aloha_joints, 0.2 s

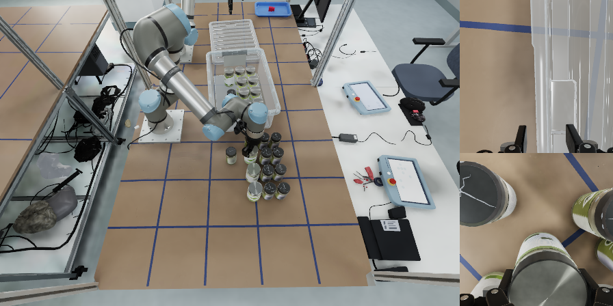R joints 52 -71 104 -123 -90 -177, 528 -616 104, -1 0 -100, 65 76 0, 66. L joints -33 -113 -100 -58 90 51, 432 801 97, 0 -1 -100, 9 -100 1, 44. Camera 427 -1133 997, -1 50 -87, 100 -1 -2
[-0.572, -1.972, -1.740, -1.004, 1.563, 0.895, 0.50, 0.909, -1.239, 1.810, -2.140, -1.570, -3.094, 0.75]

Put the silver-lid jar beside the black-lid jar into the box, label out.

[-0.572, -1.972, -1.740, -1.004, 1.563, 0.895, 0.50, 0.908, -1.293, 1.759, -2.041, -1.570, -3.095, 0.29]
